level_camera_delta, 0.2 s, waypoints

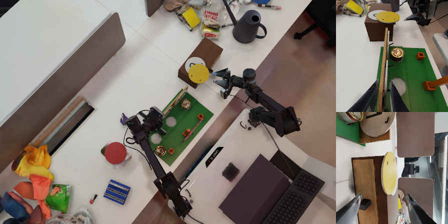R 251 1373 528, -91 29 30, -23 -95 22, 73. L -30 1353 317, 58 50 64, 76 -5 -65, 19. Camera 1498, 0 97 24, 100 0 0

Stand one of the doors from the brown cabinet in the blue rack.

R497494503519496505501 L500500500500500500501
